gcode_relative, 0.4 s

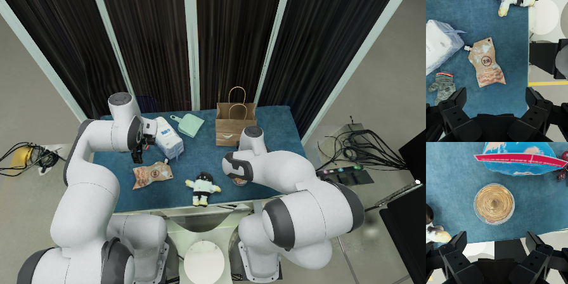R 300 -196 131, -7 -1 -100, -5 -100 2, 85. L 325 250 309, -1 2 -100, -100 1 1, 85. Camera -191 -11 1220, 52 -3 -85, -3 -100 2

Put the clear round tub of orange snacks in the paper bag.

T1 G91 G1 X-0.1 Y-0.1 Z-11.4
